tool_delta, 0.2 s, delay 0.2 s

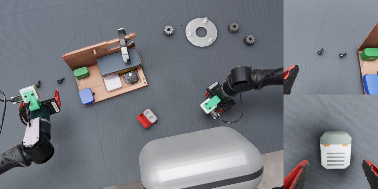R 280 984 213, -14 98 -10, -60 0 80, 66. L -330 820 201, -26 60 76, 95 1 32, 98. Camera 1024, 0 97 25, 100 0 0

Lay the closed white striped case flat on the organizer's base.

R500500517500500500499 L500500500500500500501
